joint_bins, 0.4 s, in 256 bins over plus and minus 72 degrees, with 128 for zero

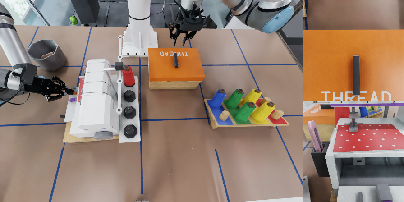R joints 55 -72 63 25 144 11, 471 -357 125, -3 81 -58, 100 3 0, 13. L joints -24 -114 -138 -62 -107 -73, 263 204 246, 0 0 -100, -1 -100 0, 45. Camera 801 6 705, -41 7 -91, 6 100 5

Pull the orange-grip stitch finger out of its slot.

128 128 128 128 128 128 82 128 128 128 128 128 128 131
